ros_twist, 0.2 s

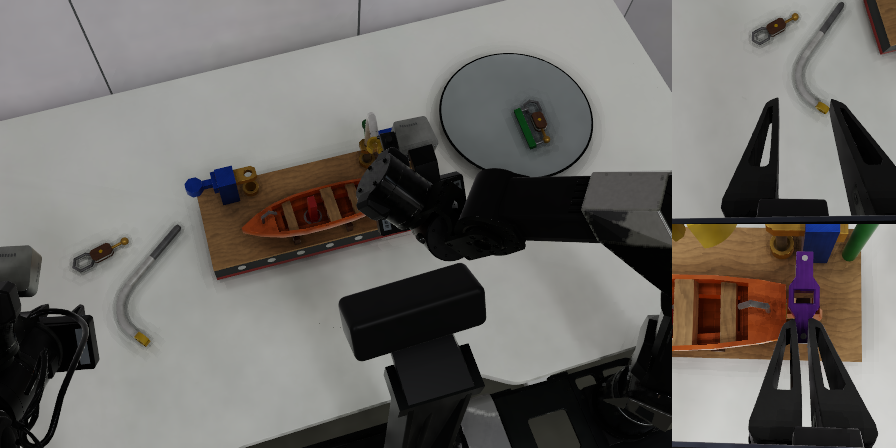R 305 -106 108, 72 -1 -70, -1 -100 1, 9. L 223 302 186, 69 -17 -71, -23 -97 1, 34. Camera -105 101 902, 43 -13 -89, -28 -96 0

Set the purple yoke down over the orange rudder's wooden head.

right_twist: {linear: {x: -0.003, y: -0.005, z: -0.019}, angular: {x: 0.04, y: 0.05, z: 0.00}}
right_gripper: {position: 0.000}
left_twist: {linear: {x: 0.000, y: 0.000, z: 0.000}, angular: {x: 0.00, y: 0.00, z: 0.00}}
left_gripper: {position: 0.034}
